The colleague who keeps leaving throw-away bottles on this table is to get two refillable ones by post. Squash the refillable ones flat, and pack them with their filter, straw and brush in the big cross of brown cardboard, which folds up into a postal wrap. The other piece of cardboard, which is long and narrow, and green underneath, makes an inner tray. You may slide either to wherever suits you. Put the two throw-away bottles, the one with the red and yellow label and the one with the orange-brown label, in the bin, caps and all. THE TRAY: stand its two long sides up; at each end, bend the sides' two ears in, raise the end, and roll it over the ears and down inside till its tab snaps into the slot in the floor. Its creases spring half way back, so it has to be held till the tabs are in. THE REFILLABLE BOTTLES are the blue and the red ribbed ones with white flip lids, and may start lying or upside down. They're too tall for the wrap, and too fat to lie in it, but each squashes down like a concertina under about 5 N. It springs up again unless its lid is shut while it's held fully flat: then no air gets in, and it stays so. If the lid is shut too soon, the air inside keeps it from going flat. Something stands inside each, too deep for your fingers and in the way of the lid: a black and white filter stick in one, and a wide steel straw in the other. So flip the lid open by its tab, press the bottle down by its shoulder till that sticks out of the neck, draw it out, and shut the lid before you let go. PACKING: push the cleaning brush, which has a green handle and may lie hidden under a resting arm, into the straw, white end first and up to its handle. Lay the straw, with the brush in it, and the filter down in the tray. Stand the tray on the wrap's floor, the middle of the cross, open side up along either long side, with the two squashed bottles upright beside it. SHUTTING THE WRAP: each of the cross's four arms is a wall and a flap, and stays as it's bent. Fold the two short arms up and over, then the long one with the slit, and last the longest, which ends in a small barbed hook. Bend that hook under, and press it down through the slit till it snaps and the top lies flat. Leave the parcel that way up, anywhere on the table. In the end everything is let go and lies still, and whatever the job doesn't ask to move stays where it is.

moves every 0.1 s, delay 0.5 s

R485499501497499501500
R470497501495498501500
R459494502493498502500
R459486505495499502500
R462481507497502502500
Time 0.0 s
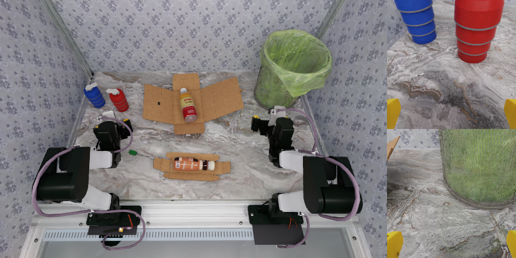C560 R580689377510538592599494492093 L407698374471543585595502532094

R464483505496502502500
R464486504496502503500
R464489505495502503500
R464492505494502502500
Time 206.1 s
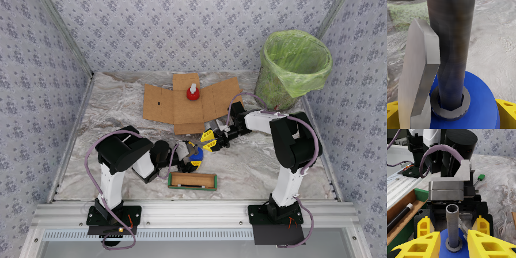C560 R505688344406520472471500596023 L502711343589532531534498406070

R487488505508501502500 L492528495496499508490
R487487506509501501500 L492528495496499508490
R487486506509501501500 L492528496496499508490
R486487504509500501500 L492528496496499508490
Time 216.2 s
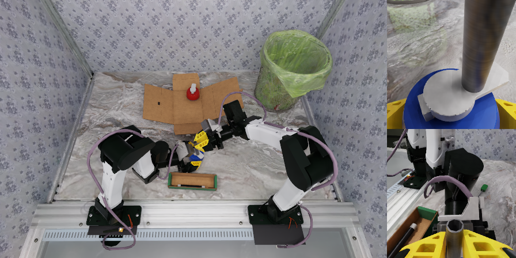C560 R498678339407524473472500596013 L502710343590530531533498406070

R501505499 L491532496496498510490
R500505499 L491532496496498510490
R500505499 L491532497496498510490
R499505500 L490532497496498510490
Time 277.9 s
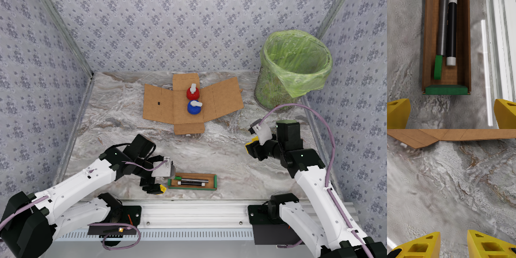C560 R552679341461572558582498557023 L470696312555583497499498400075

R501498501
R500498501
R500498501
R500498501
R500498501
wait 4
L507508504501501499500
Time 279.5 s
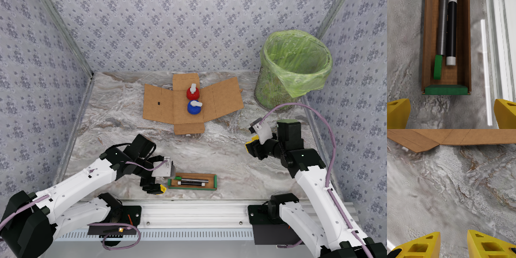C560 R552678342461571558582498557023 L471698312554584496498497400075

L507511507504498499500
L507509507504498499500
L507509506504498499500
L506511505503498500500
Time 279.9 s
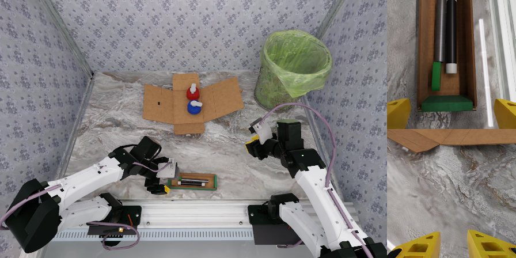C560 R552678342461571558582498557023 L474703312555583494496496400075

L506512505503498500500
L504509505503498500500
L503506506503497500500
L502504506503497500500
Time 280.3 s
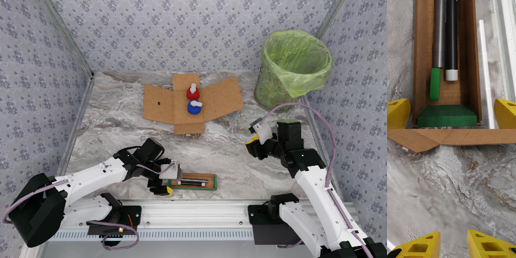C560 R552678342461571558582498557023 L476705312556583495495497400075

L501504505503498500488
L500504504503498500488
L500504503503498500494
L500504503
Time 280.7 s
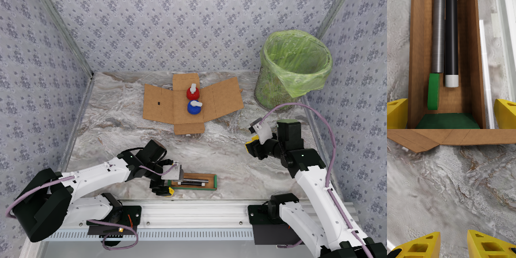C560 R552678342461571558582498557023 L477707312556583495496496400075

L501501503
L501500503
L501500501501500500485
L500500500500500500485
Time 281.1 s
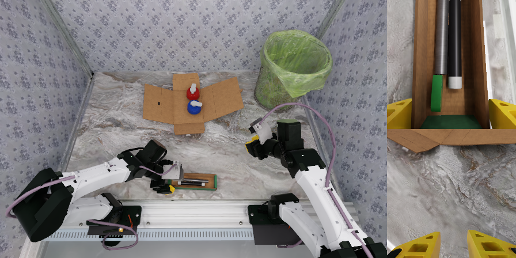C560 R552678342461571558582498557023 L477708313556583496497498400064

L499500500500500500492
L499500500500500500493
L499500499500500500493
hold
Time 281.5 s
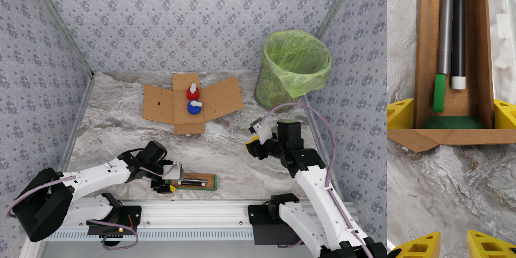C560 R552678342461571558582498557023 L477708314556583498498499400057

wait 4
L499477499
L499454499
L501440504500498500490
L504433510500496499490
L503454519498488500490
L499475524496481502504
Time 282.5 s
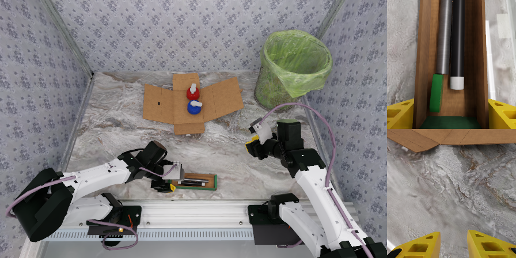C560 R552678342461571558582498557023 L477708313556583498498499400056

L498487532495476502500
L500487539497473501490
L504484545499472499490
L506481549501472497490
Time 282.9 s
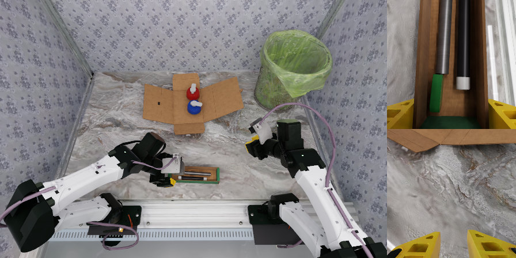C560 R552678342461571558582498557023 L479691317558582503501503400056

L508479554504472495504
L509478557505472494500
L509477558506471494490
L509476559507471494490
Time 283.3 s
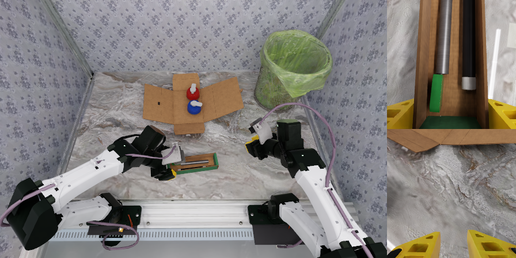C560 R552678342461571558582498557023 L477691324551585511524498403056

L509476560508471495490
L508476561508471495504
L508477562508470495500
L507477562508470495490
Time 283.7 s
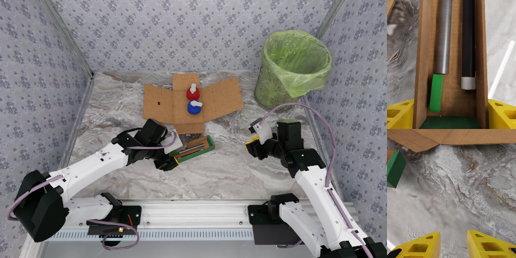C560 R552678342461571558582498557023 L477691335546586523549497413056

L506478562508470496490
L506478561508470496490
L505479561507469496504
L504481560507469497500
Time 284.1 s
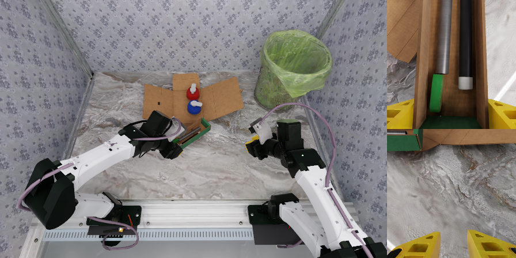C560 R552678342461571558582498557023 L478689347538586535570498428056

L502483559506469497490
L499487556504469498490
L496490540503476499490
L493493534502478501504
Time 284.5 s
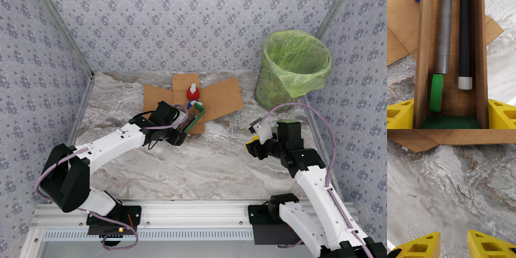C560 R552678342461571558582498557023 L479688361527585545586500449056

L492495530502479501500
L494495533502480502490
L494495526502484502490
L492495523502486502490
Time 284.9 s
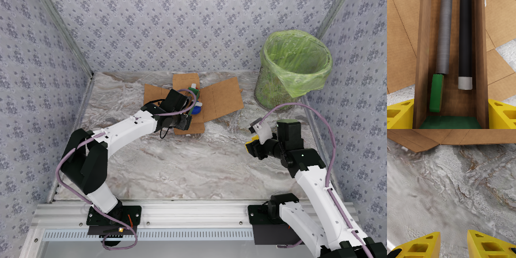C560 R552678342461571558582498557023 L482686375516583553596498473056

L492495520502487502504
L493495522502487502500
L493496521502488502490
L493497519502489502490
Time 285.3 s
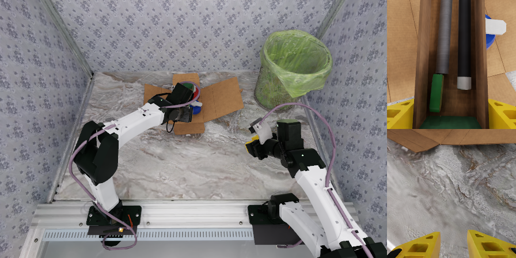C560 R552678342461571558582498557023 L483687381508584554599498488056

L493497519502489503490
L493497519502489503504
L493496517503491503500
L492496513503493503490
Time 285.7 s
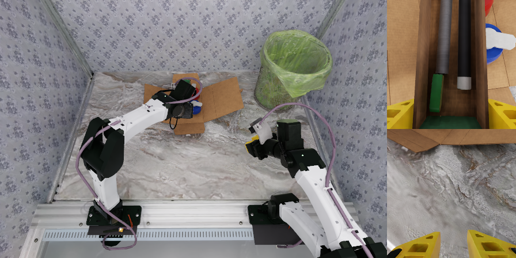C560 R552678342461571558582498557023 L483687385503584554600498497056

L492495511502495503490
L493495511502495503490
L493495511502496503504
L494495511503496503500
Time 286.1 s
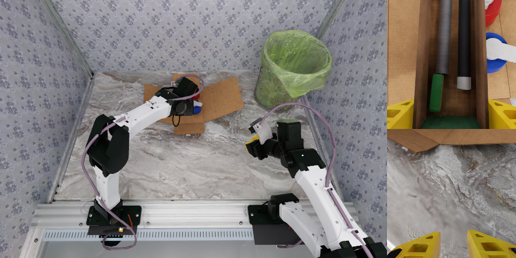C560 R552678342461571558582498557023 L483688387500584554600498504056

L494496509502497502490
L496498505501498502490
L498499502
L500500500500500501504
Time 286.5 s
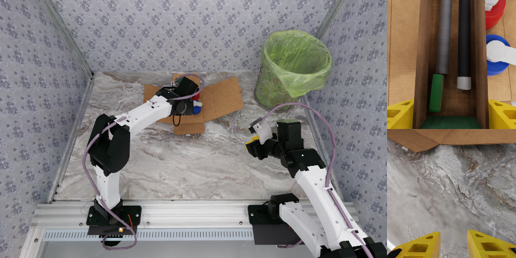C560 R552678342461571558582498557023 L482688388498584554600499506056

hold
L501500500500500500490
hold
hold
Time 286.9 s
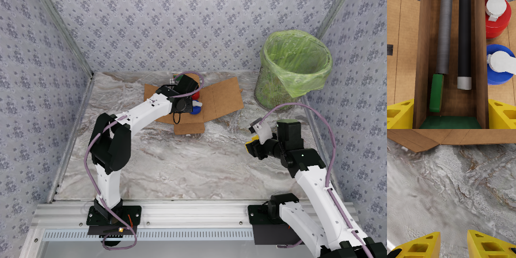C560 R552678342461571558582498557023 L481687390495583556600501508056

L501500500500500499504
L501508501
L501517502500499500490
L501526502
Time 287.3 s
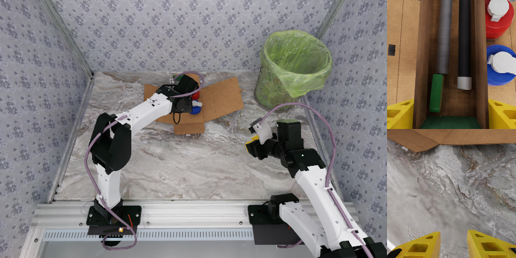C560 R552678342461571558582498557023 L481687390494583556600501509056

L501533502
L500537501501500499504
L501535502
L502526504503500498490
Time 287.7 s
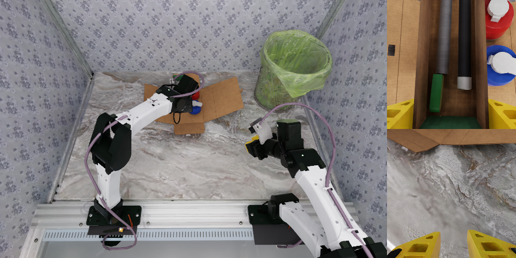C560 R552678342461571558582498557023 L481687390494583555600501509056

L503520505503500497490
L503517505503500497490
L502516503503500498504
L501518502
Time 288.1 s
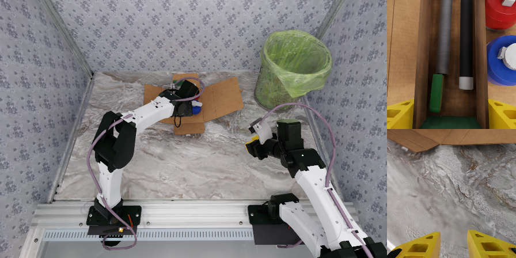C560 R552678342461571558582498557023 L480697389492584553600503509056

L500518501502500499490
L500516501
L500515501
L500515501501500499504
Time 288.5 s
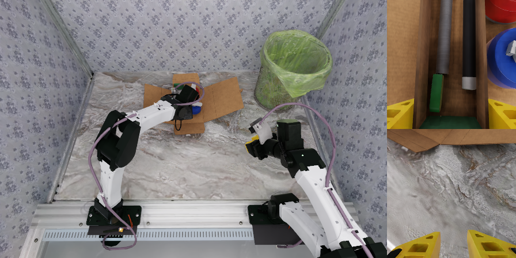C560 R552678342461571558582498557023 L480702390493583555600502509056

L500513501
L500511500501500499490
L499509499
L499507499502500499514
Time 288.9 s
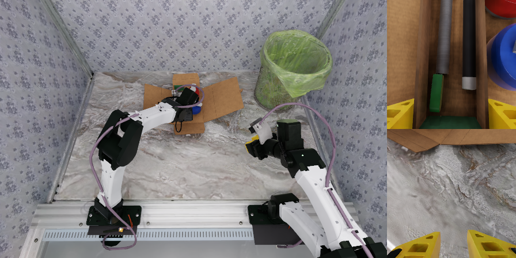C560 R552678342461571558582498557023 L480705390493583555600502509056

L499507499501500499514
L499506499501500499510
L499505498
L499504498
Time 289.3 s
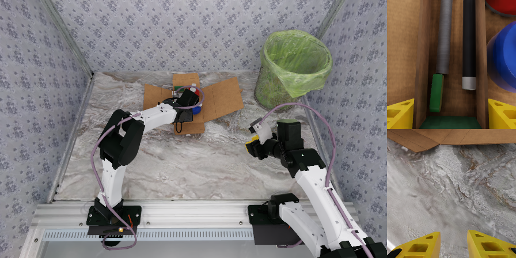C560 R552678342461571558582498557023 L481707391493583555600502509056

L500502498
hold
hold
hold
